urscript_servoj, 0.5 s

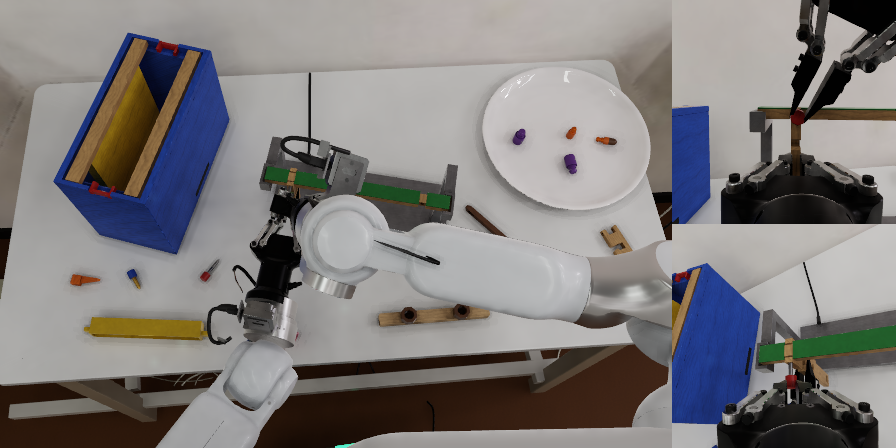R joints 3 67 -51 102 129 9 70, 528 88 217, 54 27 -80, -15 -90 -41, 12. L joints 61 -71 6 -89 -15 -13 -22, 569 83 163, 98 -20 0, -20 -98 1, 10. Camera 108 26 1081, 40 -1 -91, -2 -100 0
servoj([0.0459, 1.1653, -0.8844, 1.7823, 2.2472, 0.1521, 1.2156]) # right
rq_move(221) # right
servoj([1.0633, -1.2348, 0.1120, -1.5557, -0.2560, -0.2307, -0.3847]) # left
rq_move(227) # left

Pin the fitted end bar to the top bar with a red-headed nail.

servoj([-0.0138, 1.0921, -0.8498, 1.8174, 2.2397, 0.1964, 1.0861]) # right
rq_move(255) # right
servoj([1.0627, -1.2348, 0.1108, -1.5562, -0.2560, -0.2301, -0.3862]) # left
rq_move(255) # left
